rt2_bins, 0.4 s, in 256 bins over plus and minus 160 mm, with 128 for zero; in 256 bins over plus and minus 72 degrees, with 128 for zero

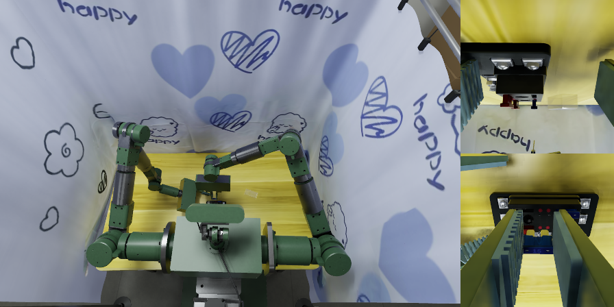R 288 48 76, -16 1 -99, -1 -100 -1, 18. L 280 86 22, 0 -80 -60, 100 0 0, 66. Camera -158 -47 1252, 50 2 -86, 3 -100 -1

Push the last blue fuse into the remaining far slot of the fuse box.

0 129 130 124 128 128 128 245 128 128 128 128 128 128 58
